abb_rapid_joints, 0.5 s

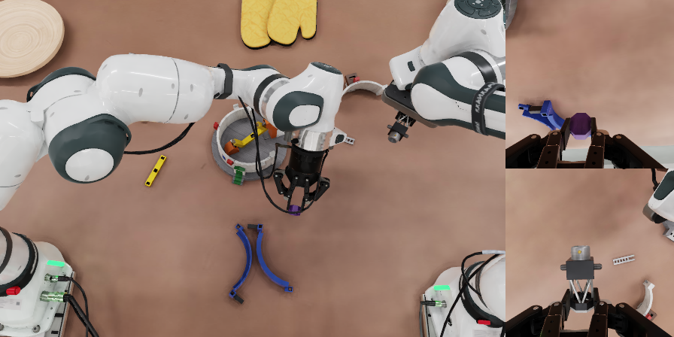R joints 26 -20 0 -149 -1 129 -122, 365 -351 225, 0 0 -100, 51 86 0, 33. L joints -51 55 -20 -71 -13 101 -52, 181 -111 85, -59 9 -80, -15 -99 0, 31. Camera -143 -27 1090, 38 3 -92, 6 -100 0
T_ROB_R: MoveAbsJ [25.9,-20.4,-0.2,-149.1,-1.2,129.1,-122.2], vmax, fine, tool0;
T_ROB_R: g_MoveTo 32.7;
T_ROB_L: MoveAbsJ [-50.8,54.9,-19.5,-70.6,-13.5,101.1,-51.6], vmax, fine, tool0;
T_ROB_L: g_MoveTo 30.7;

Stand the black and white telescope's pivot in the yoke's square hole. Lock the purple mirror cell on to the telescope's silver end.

T_ROB_R: g_MoveTo 0.0;
T_ROB_L: MoveAbsJ [-56.6,54.1,-10.4,-69.9,-20.9,99.2,-47.4], vmax, fine, tool0;
T_ROB_L: g_MoveTo 0.4;
